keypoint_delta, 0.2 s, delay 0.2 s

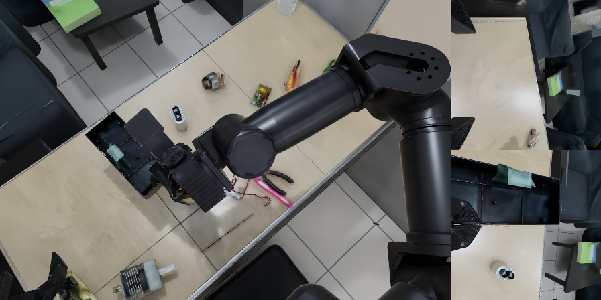R -148 691 220, -41 82 40, 70 0 71, 2. L -442 790 4, -30 60 74, 93 0 37, 103. Camera 904, 0 95 33, 100 0 0

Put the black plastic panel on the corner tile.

R595518519518501518516502508
